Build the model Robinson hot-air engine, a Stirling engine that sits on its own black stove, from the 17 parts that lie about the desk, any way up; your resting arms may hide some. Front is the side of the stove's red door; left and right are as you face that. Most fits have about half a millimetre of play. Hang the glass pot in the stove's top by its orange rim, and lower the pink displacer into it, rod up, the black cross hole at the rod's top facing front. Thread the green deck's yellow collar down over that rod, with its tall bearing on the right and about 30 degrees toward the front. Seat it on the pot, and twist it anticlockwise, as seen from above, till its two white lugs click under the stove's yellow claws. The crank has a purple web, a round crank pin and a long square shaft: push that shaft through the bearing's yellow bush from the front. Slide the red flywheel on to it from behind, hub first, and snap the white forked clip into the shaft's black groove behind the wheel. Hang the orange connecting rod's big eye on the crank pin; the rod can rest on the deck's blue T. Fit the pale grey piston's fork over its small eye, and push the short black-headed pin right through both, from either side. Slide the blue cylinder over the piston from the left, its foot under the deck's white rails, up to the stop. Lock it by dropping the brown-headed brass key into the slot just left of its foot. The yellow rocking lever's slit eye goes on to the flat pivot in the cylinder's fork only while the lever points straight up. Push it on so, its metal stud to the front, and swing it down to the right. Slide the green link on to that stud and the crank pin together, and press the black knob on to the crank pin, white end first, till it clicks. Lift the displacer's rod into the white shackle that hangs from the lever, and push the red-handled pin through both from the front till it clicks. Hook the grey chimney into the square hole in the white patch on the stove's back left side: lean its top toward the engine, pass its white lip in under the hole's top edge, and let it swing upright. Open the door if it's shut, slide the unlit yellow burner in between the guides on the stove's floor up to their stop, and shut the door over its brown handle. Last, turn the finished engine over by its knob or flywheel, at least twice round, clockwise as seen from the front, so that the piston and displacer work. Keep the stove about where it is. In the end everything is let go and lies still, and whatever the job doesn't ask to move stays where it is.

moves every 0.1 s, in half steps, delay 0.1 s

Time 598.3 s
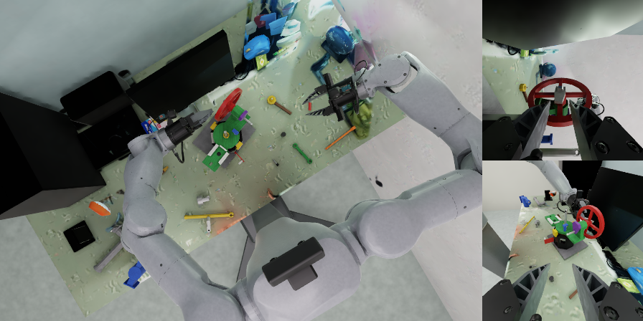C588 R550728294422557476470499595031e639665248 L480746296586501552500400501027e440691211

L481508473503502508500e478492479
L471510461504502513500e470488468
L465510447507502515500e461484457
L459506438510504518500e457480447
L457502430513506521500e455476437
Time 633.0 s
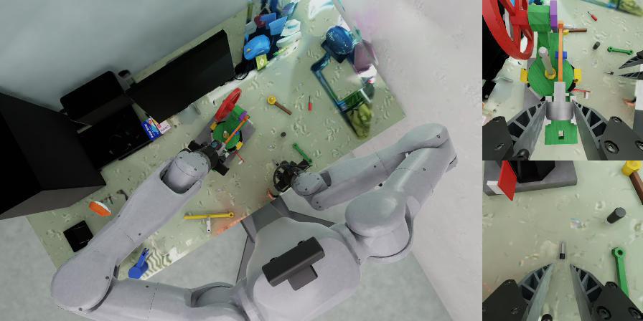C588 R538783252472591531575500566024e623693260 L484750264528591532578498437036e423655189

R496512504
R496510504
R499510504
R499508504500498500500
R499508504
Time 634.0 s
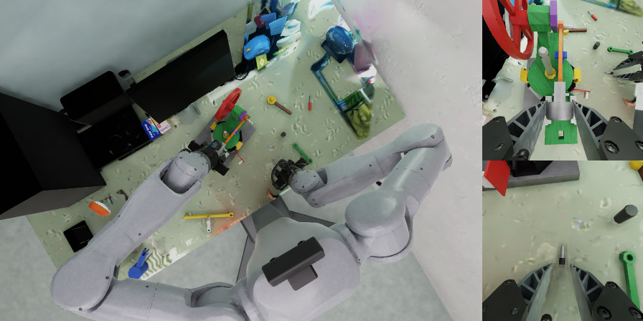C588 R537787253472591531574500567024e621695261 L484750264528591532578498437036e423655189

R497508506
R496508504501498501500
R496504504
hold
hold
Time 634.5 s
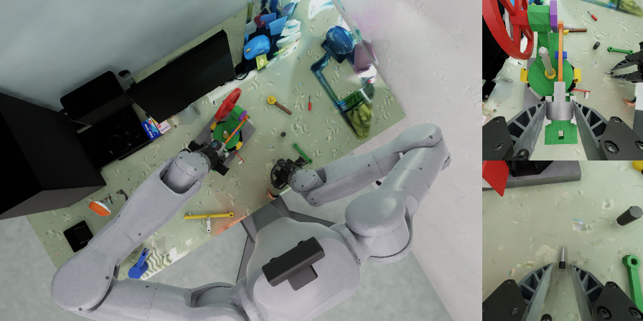C588 R536788254471590532574500568024e621696261 L484750264528591532578498437036e423655189

hold
hold
R503502500
R503502500
R503502500
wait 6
R503502500500500500476
R503502500500500500476
R504502501500500497489
R506502503500500497493
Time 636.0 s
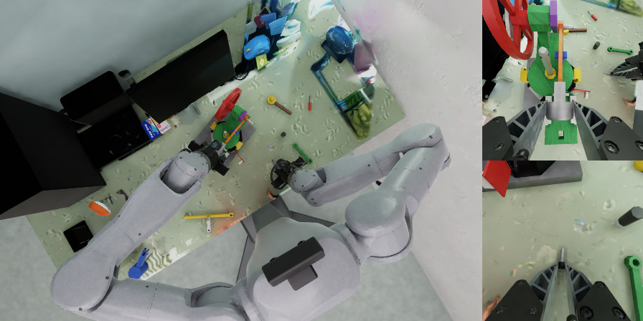C588 R536788254470590531573501568008e621696261 L484750264528591532578498437036e423655189

R504502501500500497493
R504502501501502499493
R504502501
R504502501
R506502500
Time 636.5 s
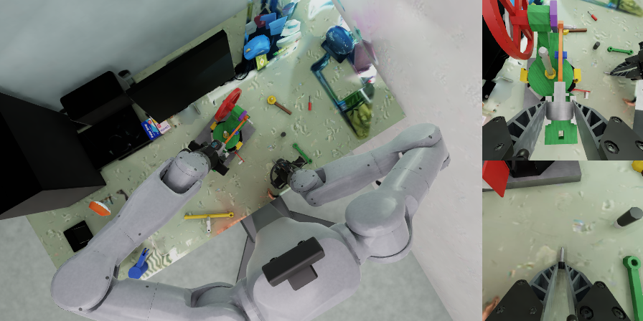C588 R536788254471590532574500567008e621695261 L484750264528591532578498437036e423655189

R504502499
R504502499
R503502500
R503502500
R504502499
R504502499
R503502500
R503502500
R504502499
R504502499
R503484500e504490504
R503450500e510472510
R499436501e513466510
R496460504e509480506
R497488503
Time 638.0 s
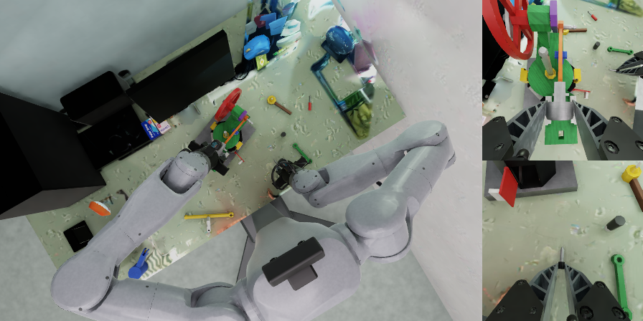C588 R537780254472591532574500567008e622692262 L484750264528591532578498437036e423655189

hold
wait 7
R496500499496498501494e503496500
R480500495487496507494e503490503
R462496496479494513494e504486504
R449490498473494519494e503482506
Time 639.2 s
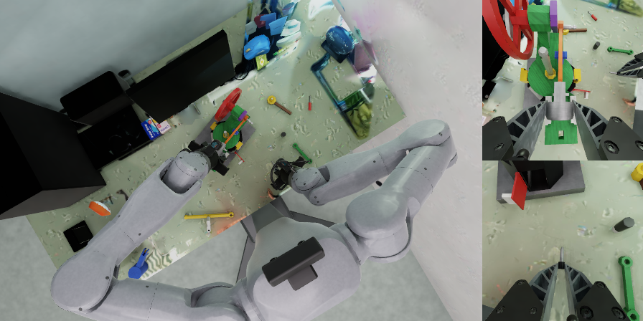C588 R533780251467592524572508569008e622691263 L484750264528591532578498437036e423655189

R439478500469496523494e506480506
R438464501466496526494e506480506
R439454505471498527494e507480504
R453456511478500523494e506484503
R470468510486500514494e503490503
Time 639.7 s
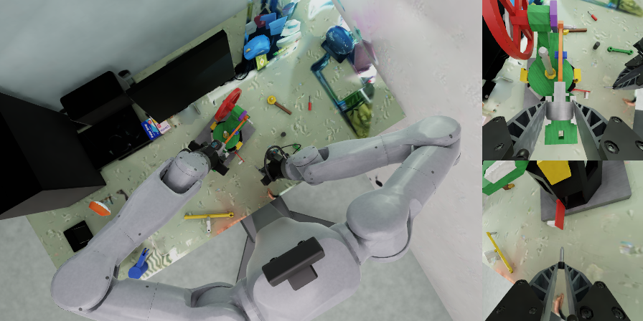C588 R516770248445583493562546564008e623687264 L484750264528591532578498437036e423655189

R490488510496502504494e501494501
R499498507
R501502504
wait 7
R497498500499500501494e500500500
R486494500493500507494e497500503
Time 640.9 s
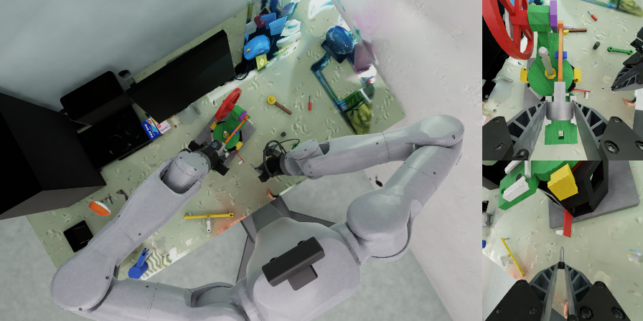C588 R515769249443582492561549562008e623686264 L484750264528591532578498437036e423655189

R472488500486500514494e494500506
R460482506481500520494e492502509
R452472512476500524494e489504509
R447462521475502529494e487504510
R447452529476504533494e486502512
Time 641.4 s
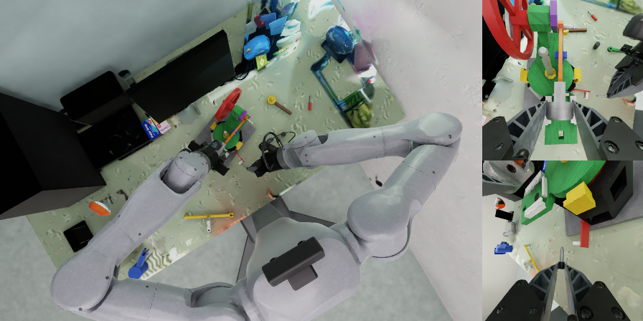C588 R504762250428566477549571550008e622686266 L484750264528591532578498437036e423655189

R450446535476506533494e487500510
R457444539479506530494e487500510
R464446537485504527494e489500509
R475456531488504521494e492500506
R486474520493502513494e496500504
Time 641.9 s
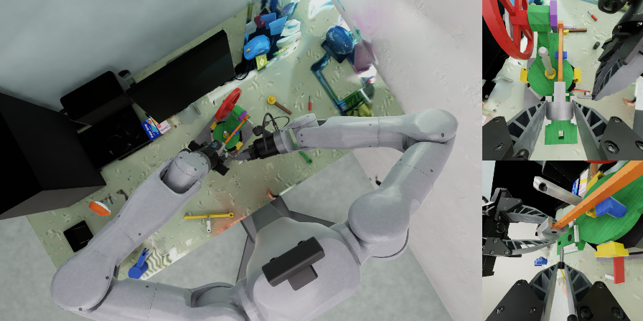C588 R494748259413540471530589534008e619686268 L484750264528591532578498437036e423655189

R494490509e497500503
R497496500
R497498497
hold
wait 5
L501500501
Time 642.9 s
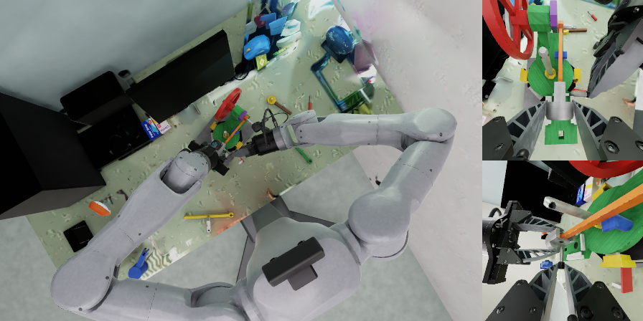C588 R494747260412538471528590533008e618686269 L484750264528591532578498437036e423655189

L503500503
hold
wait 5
R500500503500500503494
R497498506501500504494
R499502507
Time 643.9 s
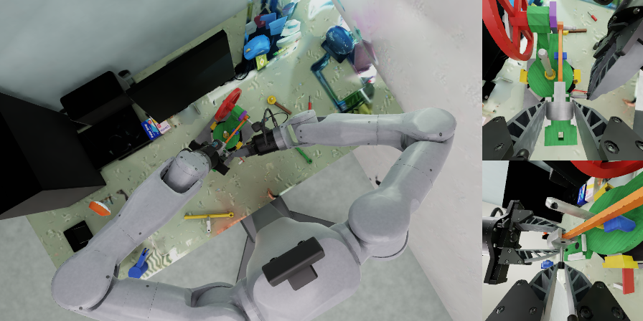C588 R493747260412537471527590533008e618686269 L485750264528591532578498437036e423655190

R496502504
R494502506
R494500506
R494500509
R494500509
